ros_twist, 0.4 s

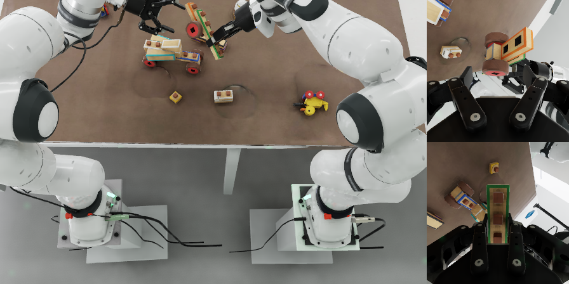R 432 -11 203, -15 76 -64, -64 42 65, 32. L 474 92 255, -6 -85 -52, 51 -47 72, 75. Camera -275 -21 1153, 36 0 -93, 1 -100 0

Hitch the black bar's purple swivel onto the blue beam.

right_twist: {linear: {x: 0.003, y: -0.024, z: -0.013}, angular: {x: 0.00, y: -0.57, z: 0.33}}
right_gripper: {position: 0.000}
left_twist: {linear: {x: 0.040, y: 0.044, z: -0.012}, angular: {x: 0.11, y: 0.20, z: 0.11}}
left_gripper: {position: 0.058}
